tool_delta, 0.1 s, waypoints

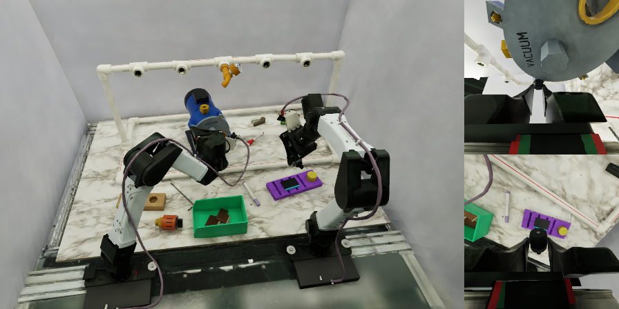R 216 714 723, -31 86 40, 79 0 61, 37. L -139 700 846, -34 -2 94, -9 100 -1, 18. Camera 886, 0 70 72, 100 0 0

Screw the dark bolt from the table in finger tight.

R500500499500500499463 L500500500500500497522
